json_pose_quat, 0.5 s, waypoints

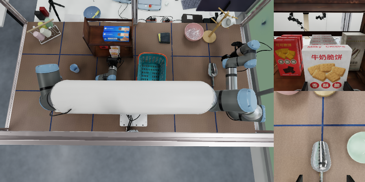R 445 -833 237, 2 13 -99, 0 -99 -13, 87. L 553 193 113, 93 -2 -36, -2 -100 0, 75. Camera -152 -17 1611, 22 -1 -98, 0 -100 1
{"right": {"position": [0.445, -0.833, 0.237], "rotation": [0.064, -0.998, -0.002, -0.012], "gripper": 0.087}, "left": {"position": [0.553, 0.193, 0.113], "rotation": [0.008, 0.824, -0.009, 0.567], "gripper": 0.075}}

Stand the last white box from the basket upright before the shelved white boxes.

{"left": {"position": [0.592, 0.193, 0.100], "rotation": [0.005, 0.826, -0.011, 0.564]}}
